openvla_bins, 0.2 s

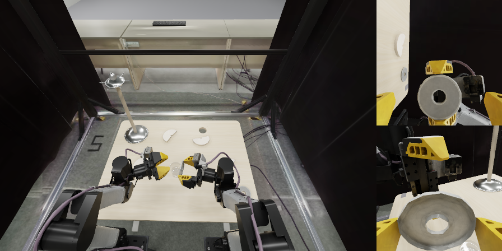R -21 186 693, -96 -16 22, 27 -66 71, 71. L -96 166 711, 94 -23 24, 1 -69 -72, 88. Camera 830, -1 -64 -76

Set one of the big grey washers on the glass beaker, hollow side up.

127 130 132 107 141 131 175 116 128 137 138 105 124 210
